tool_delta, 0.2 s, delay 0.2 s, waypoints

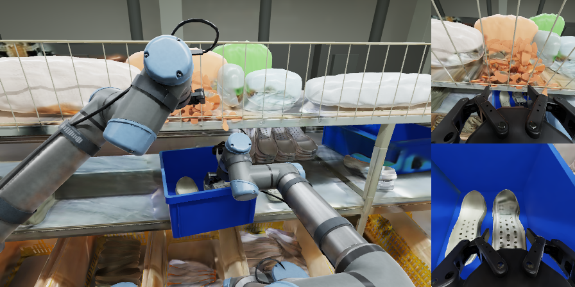R 23 496 815, -16 81 57, 96 0 26, 87. L -110 134 651, -12 41 90, 99 -5 16, 88. Camera 586, 0 36 93, 100 0 0

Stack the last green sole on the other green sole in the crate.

R508495456500501500501 L500500500500498500500
